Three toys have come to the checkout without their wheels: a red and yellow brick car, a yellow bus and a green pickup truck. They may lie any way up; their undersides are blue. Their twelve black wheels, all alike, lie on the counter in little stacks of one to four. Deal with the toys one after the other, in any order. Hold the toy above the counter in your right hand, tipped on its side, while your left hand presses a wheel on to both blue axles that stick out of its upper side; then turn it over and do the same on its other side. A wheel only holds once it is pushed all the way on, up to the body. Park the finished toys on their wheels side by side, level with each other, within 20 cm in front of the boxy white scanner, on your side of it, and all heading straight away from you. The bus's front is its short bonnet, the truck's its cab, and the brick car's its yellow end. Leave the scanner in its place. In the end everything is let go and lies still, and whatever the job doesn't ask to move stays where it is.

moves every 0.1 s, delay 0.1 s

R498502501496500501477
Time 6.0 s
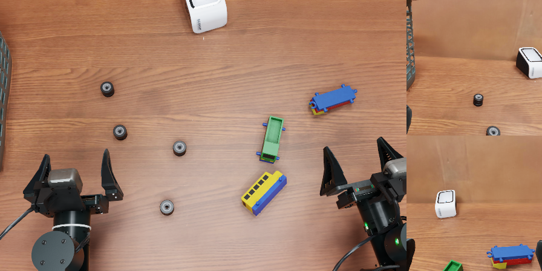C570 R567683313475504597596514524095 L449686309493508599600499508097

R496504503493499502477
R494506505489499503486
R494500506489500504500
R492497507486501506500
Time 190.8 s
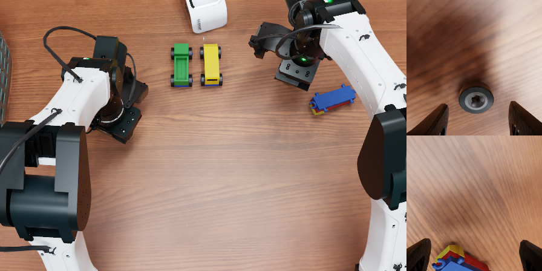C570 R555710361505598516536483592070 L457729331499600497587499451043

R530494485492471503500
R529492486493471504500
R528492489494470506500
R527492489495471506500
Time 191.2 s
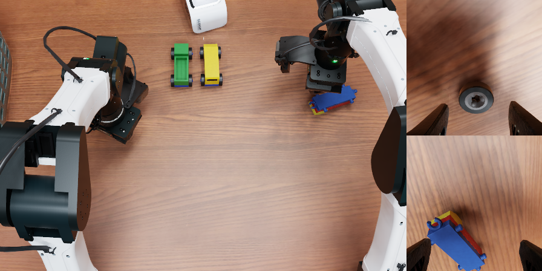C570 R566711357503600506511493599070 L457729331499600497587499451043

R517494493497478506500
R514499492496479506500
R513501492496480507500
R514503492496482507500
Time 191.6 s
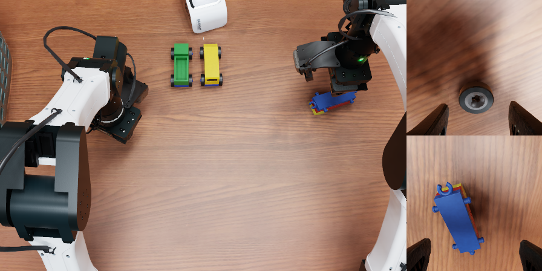C570 R574708356498600502486497599070 L457729331499600497587499451043

R513508492495484507500
R509511492495485507500
R506513493495487507500
R505512492495489506500
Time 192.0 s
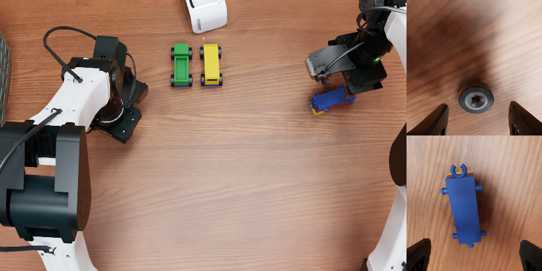C570 R578710355495600500472499596070 L457729331499600497587499451043

R503512493495491506500
R501513494496492506500
R500513494496494506500
R500511494496496505500
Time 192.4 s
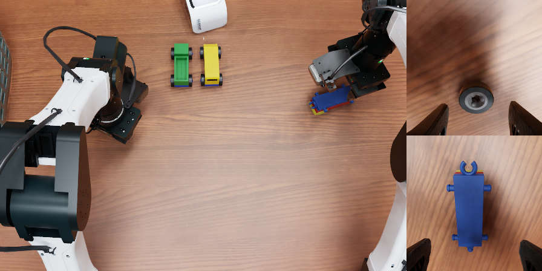C570 R578711355493600498464500593070 L457729331499600497587499451043

R501510494496498504500
R501509495496500504500
R501508495496501504500
R501508495497501504500
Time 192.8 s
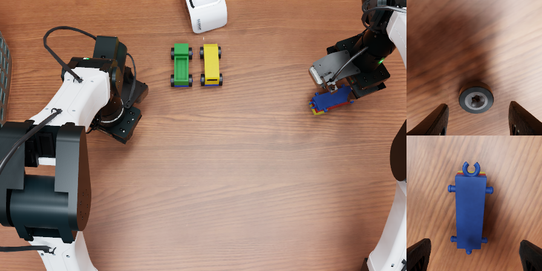C570 R578712354492600497461500592070 L457729331499600497587499451043

R501507495497501503500
R500506495497501503500
R499506495497501502500
R499504495
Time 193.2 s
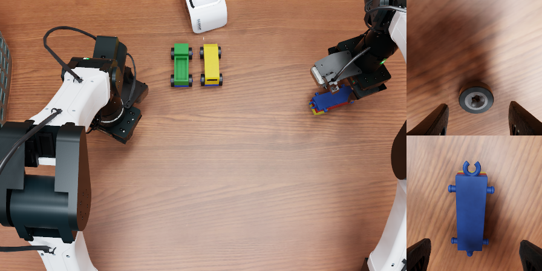C570 R579713354490599496462500592070 L457729331499600497587499451043

R500502496
R500502496
R500502497
R500501498
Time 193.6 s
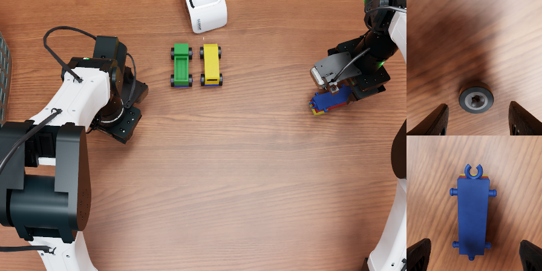C570 R578714353489599495462501593070 L457729331499600497587499451043

hold
hold
R499506500500500500508
R498513500500500500508
R497520500500501500505
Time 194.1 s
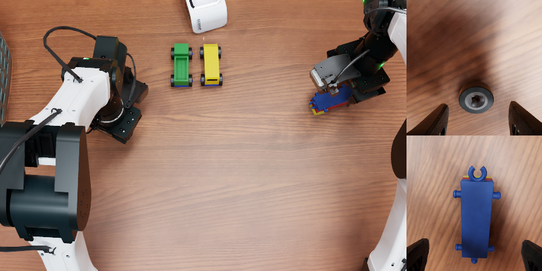C570 R578715352489599493462502593074 L457729331499600497587499451043

R497522502
R497520502
R496517502
R496513502
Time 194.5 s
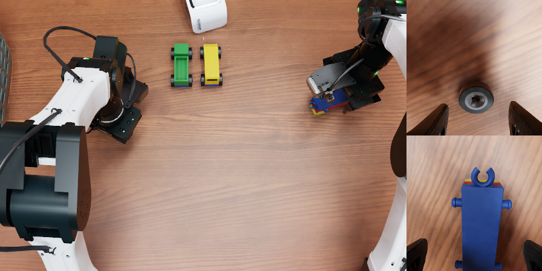C570 R578722352489599492462503593075 L457729331499600497587499451043

R496511502501502500488
R497510503501502500488
R496510503501502500492
R496510503
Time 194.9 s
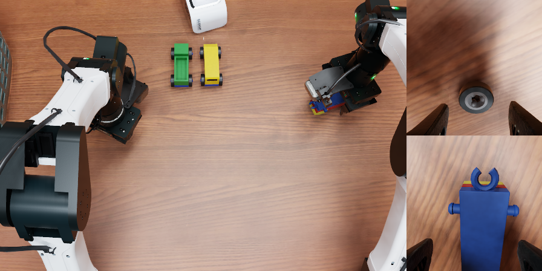C570 R578725351489599493463503593067 L457729331499600497587499451043

R496509503
R497506503
R497504503
R497502504
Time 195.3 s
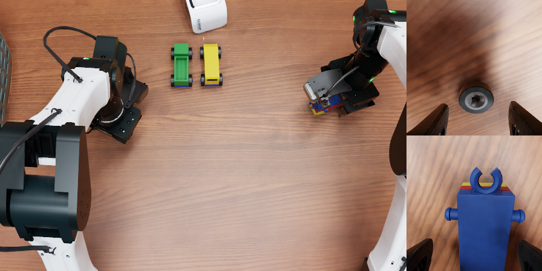C570 R578728351489599492463503593067 L457729331499600497587499451043

R497502504
R497501504
R496501504
R497501503
R497501502
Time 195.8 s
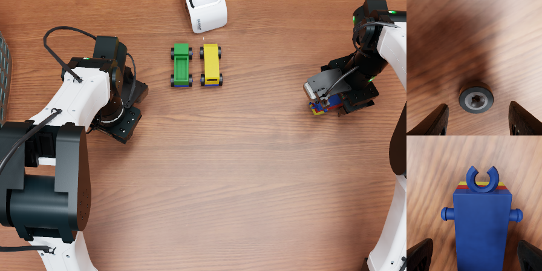C570 R578728352489599493464502593067 L457729331499600497587499451043

R497501501
R498500501
R498499500
hold
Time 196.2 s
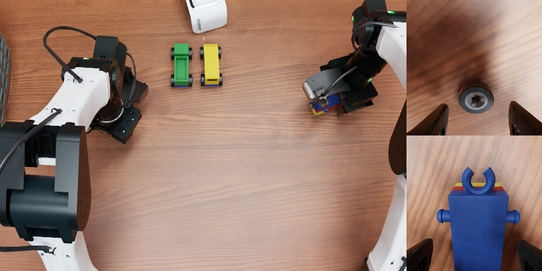C570 R578728352489599493465502594067 L457729331499600497587499451043

hold
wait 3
R500499500500500500460
R500499500500500500460
R500499500500500499460
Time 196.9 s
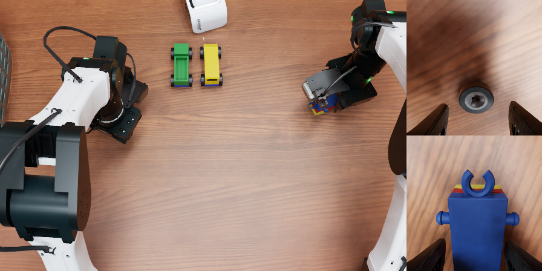C570 R577728352489599493464502593039 L457729331499600497587499451043

R500499500500500499469
R500499500500500499469
R501499500500500500469
R502495500503501499490
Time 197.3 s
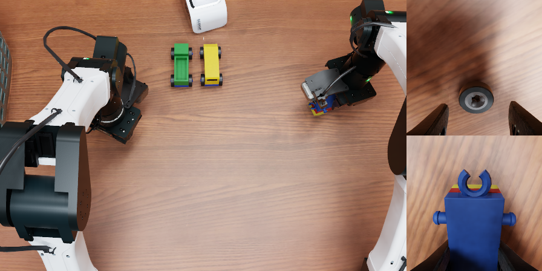C570 R577728352489599493464502593032 L457729331499600497587499451043

R502490500505502499490
R501485498510504500490
R501482496515506500490
R500480494519508500490
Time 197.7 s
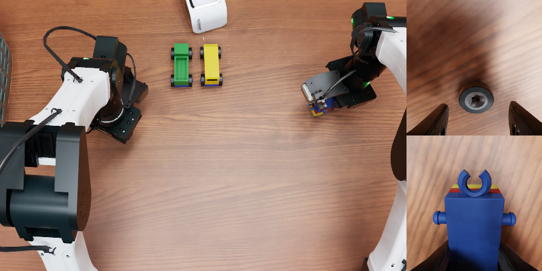C570 R577728352489599502467494594032 L457729331499600497587499451043

R500479492521509501490
R499480492522510502490
R499483491522510503490
R498487489522510504490
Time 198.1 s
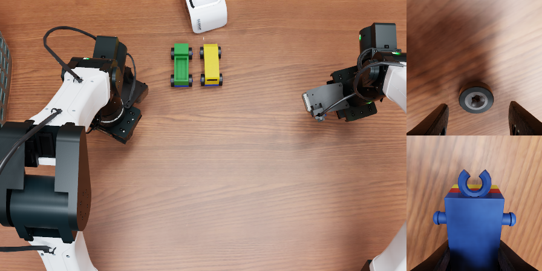C570 R577725350489596526474472593032 L457729331499600497587499451043

R497490488521509505490
R497491488521509506490
R497491489521508507490
R496493488521508507490
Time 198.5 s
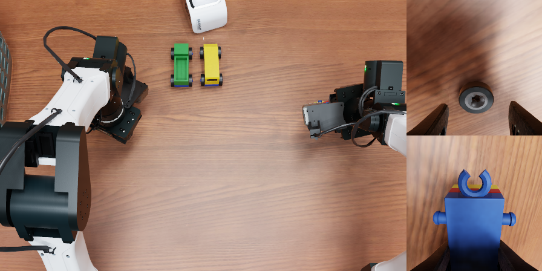C570 R577724347489584554485445582032 L457729331499600497587499451043

R496495488521507508490
R497499489518506507490
R497501490513505507490
R498500493510504506490
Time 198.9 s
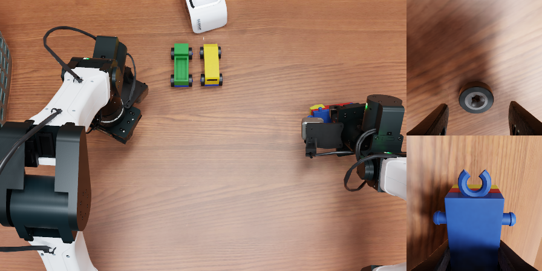C570 R576724343488568572494427568032 L457729331499600497587499451043

R498501496508503505490
R498505496506502504490
R498509495503501503490
R498508496
